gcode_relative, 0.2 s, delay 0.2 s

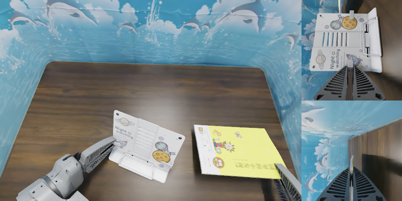R 352 -419 96, 95 -2 -31, -31 0 -95, 6. L 410 76 69, 70 -54 -47, -47 15 -87, 15. Camera 334 -60 563, 43 2 -90, 4 -100 -1

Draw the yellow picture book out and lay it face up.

T1 G91 G1 X-0.3 Y-0.2 Z-23.2 A0.0 B0.0 C0.0 S0.0
T2 G91 G1 X0.0 Y0.0 Z0.0 A0.0 B0.0 C0.0 S0.0
